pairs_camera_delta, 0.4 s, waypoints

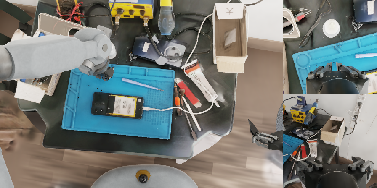R 351 56 993, -22 -61 76, 96 -29 5, 102. L -129 -54 1177, 1 22 98, 94 34 -8, 14. Camera 1152, 0 -21 -98

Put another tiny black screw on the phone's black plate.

L: position x=-1 y=+0 z=+1 rotation rx=+0.0 ry=-0.1 rz=+0.1 grip=-7
